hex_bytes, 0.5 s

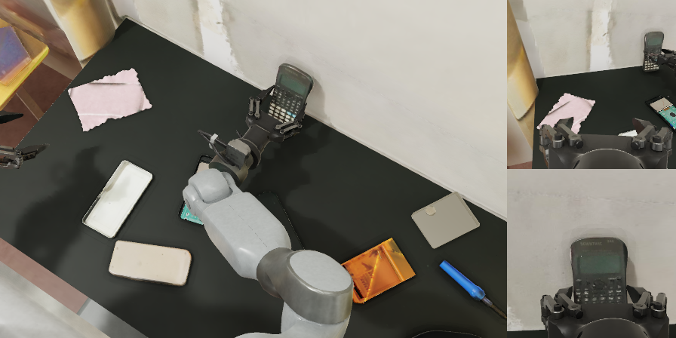R 79 1023 583, 52 20 83, 84 2 -54, 83. L -414 893 436, 61 59 53, 68 -4 -73, 89. Camera 1117, 0 93 37, 100 0 0

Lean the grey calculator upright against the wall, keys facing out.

7F67FE82A7FE8018004E1800800800800800800000
